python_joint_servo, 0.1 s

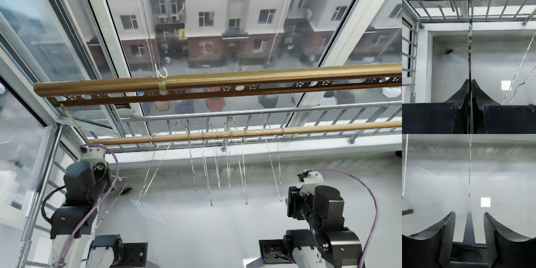R joints 1 18 40 -63 -1 -1, 135 -303 176, 76 4 -65, 5 -100 0, 39. L joints 0 36 44 -41 -2 0, 226 319 220, 84 5 -54, 4 -100 -2, 2. Camera -105 12 961, 55 -1 -84, -2 -100 0
right.servo_j([0.024, 0.310, 0.704, -1.096, -0.023, -0.016])
right.gripper.move(0.039)
left.servo_j([0.007, 0.631, 0.771, -0.714, -0.041, -0.002])
left.gripper.move(0.002)

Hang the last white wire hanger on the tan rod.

left.servo_j([0.006, 0.613, 0.778, -0.671, -0.035, -0.018])
left.gripper.move(0.000)
